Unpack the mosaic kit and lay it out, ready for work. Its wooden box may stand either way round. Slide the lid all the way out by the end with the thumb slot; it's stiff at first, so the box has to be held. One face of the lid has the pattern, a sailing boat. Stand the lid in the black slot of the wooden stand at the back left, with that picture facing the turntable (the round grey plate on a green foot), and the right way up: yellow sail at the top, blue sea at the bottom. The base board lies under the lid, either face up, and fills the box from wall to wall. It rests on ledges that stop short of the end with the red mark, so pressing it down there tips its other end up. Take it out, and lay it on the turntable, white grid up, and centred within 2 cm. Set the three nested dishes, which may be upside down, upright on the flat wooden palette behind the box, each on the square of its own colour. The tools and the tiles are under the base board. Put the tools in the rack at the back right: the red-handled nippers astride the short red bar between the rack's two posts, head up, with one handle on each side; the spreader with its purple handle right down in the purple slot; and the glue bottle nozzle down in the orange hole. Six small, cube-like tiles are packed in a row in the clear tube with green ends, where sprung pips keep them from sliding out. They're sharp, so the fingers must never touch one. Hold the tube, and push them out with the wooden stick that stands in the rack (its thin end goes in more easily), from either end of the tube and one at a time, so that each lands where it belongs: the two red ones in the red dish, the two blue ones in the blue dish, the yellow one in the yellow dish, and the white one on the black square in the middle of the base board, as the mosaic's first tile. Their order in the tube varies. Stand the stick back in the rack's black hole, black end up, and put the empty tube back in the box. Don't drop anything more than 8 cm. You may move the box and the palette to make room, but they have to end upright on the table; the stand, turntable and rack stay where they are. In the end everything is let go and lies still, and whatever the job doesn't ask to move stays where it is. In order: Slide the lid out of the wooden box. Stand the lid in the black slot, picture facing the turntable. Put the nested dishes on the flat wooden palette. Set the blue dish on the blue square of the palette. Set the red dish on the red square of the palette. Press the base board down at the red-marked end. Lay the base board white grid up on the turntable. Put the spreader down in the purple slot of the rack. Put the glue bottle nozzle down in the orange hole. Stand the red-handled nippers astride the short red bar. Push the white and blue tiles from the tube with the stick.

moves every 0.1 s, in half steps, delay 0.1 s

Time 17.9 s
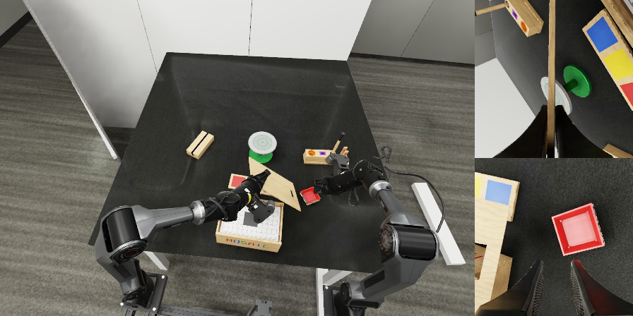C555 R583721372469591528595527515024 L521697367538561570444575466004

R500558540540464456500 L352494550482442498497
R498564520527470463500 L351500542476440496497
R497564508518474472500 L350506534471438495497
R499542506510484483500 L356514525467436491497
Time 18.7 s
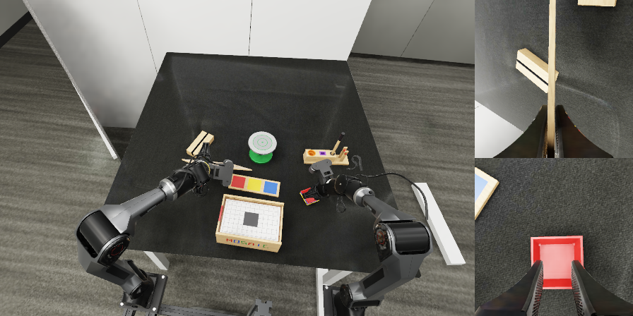C555 R582732375482590539593502538024 L476698380497581559497559419004

R501506506 L446526521460442461497
R501504506 L465530535464446455497
R500504504 L476530544465448451497
L484528564471450446497
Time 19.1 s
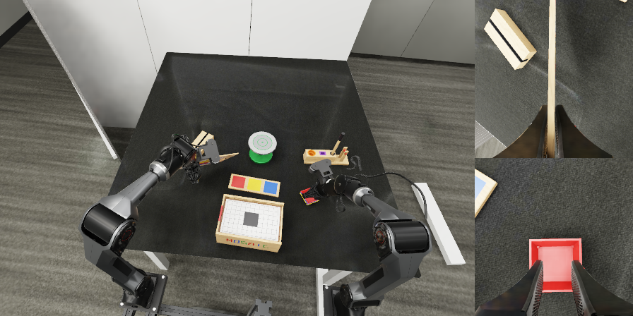C555 R582733376483590540592500538024 L467701386501591541537538415004

L487524578475452442497
L484522594480454440497
L482520606484454437497
L473518617490456437497
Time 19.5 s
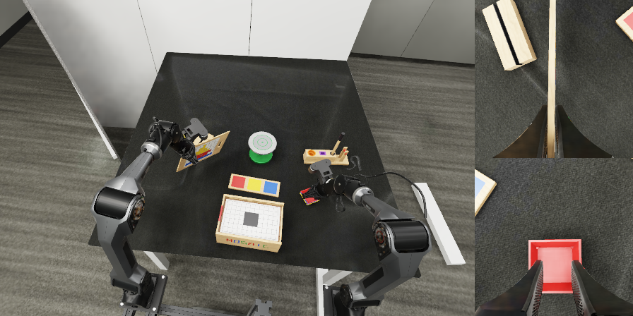C555 R582733376483590540592500538024 L464705399517592534566515426004

L465518624494456436497
L462516610499462444497
L461514596502468452497
L474522567503478468497
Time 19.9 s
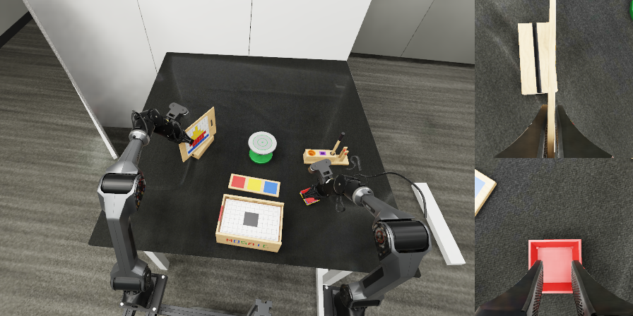C555 R582733376483590540592500538024 L455710421538584540585486449004

L488530543504488480497
L500522522503496490497
L505510512503500494497
L505500506
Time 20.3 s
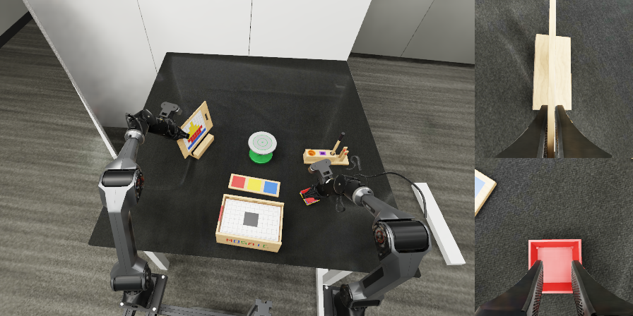C555 R582733376483590540592500538024 L453714426542581542586480453004

L504496504
L504498504
L504498504
L504500502
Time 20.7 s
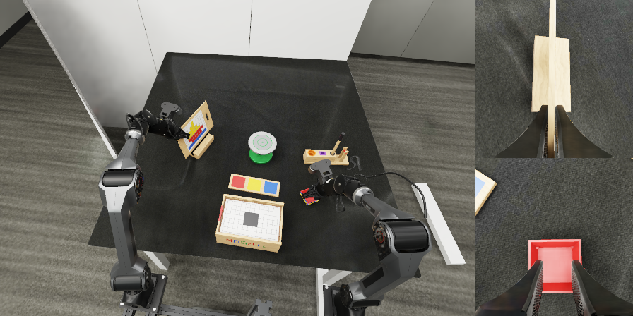C555 R582733376483590540592500538024 L453714426542580543586480453004

L502500502
hold
hold
hold
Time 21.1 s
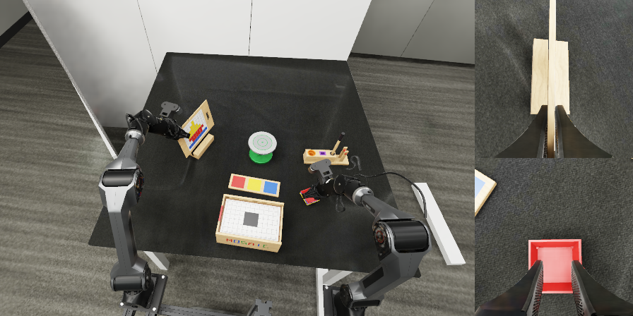C555 R582733376483590540592500538024 L454713426543579543586479453004

R500500500500500500540 L498510498
R500500500500500500540 L496518498500500502497
R500522498500500500538 L496524498
R500544498500500500519 L494526501
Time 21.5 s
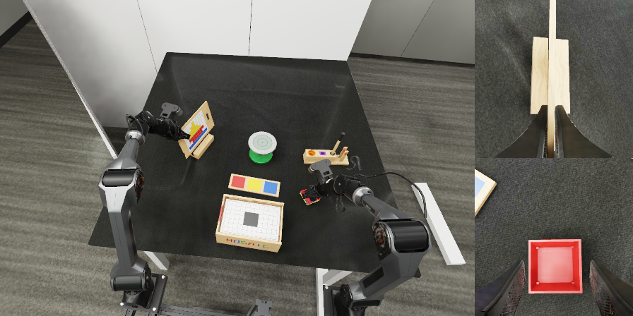C555 R582733376483590540592500539063 L453715426543579543586479453004

R500560500500500500507 L496526500
R498562500 L496526500
R498552502 L502526498
R500542504 L508528495
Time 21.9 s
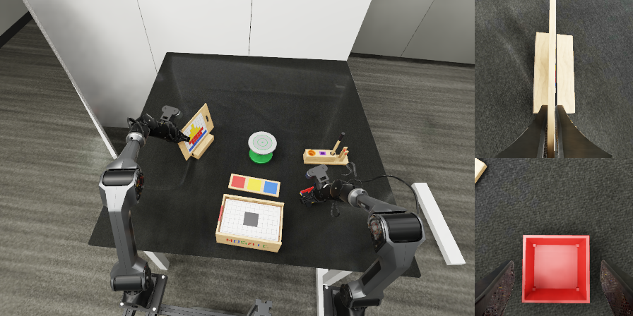C555 R582744375483590539591499540075 L453719426543579543586480453004

R502524504 L508518497
R502510502 L504510500
L504504500
hold
